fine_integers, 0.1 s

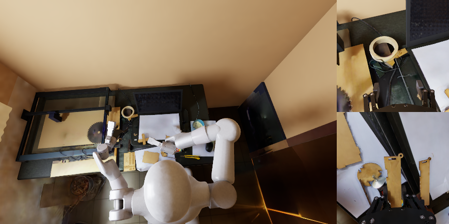R 309 -1 73, 22 1 -97, 90 -39 20, 24. L 460 323 148, 78 -24 -58, -27 -96 4, 71. Camera 63 2 1268, 41 -2 -91, -7 -100 -1
30901,-137,7281,25163,16620,2958,2433,45984,32260,14807,26400,-3358,13456,7060

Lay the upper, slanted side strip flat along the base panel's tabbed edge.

30474,3094,7015,25120,17838,1658,1871,45984,32260,14807,26400,-3358,13456,7060
